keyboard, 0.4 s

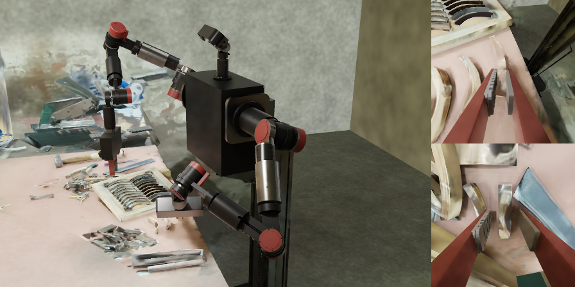R -400 779 1829, 1 100 1, 8 -1 100, 34. L -116 781 1459, -6 65 76, 100 0 8, 10. Base. Head -9 49. Camera 814, 0 34 94, 100 0 0

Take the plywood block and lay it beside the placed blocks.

R> f19 x34 L> f11 z15
